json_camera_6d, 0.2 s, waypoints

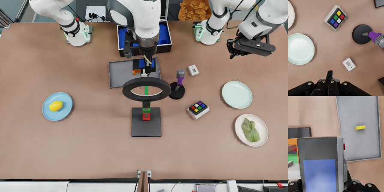R 21 -152 709, 4 38 92, 2 -93 38, 73. L 418 -189 668, 1 33 94, -95 -30 12, 0. Camera 943, -1 -33 -94
{"right": {"position": [0.021, -0.152, 0.709], "rotation": [-0.999, -0.006, 0.047, 0.023, -0.925, 0.378], "gripper": 0.073}, "left": {"position": [0.418, -0.189, 0.668], "rotation": [-0.326, 0.893, -0.311, -0.945, -0.303, 0.120], "gripper": 0.000}}

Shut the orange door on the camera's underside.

{"right": {"position": [0.031, -0.145, 0.728], "rotation": [-1.000, -0.024, 0.017, 0.028, -0.929, 0.370], "gripper": 0.032}, "left": {"position": [0.418, -0.189, 0.668], "rotation": [-0.326, 0.893, -0.311, -0.945, -0.303, 0.121], "gripper": 0.000}}
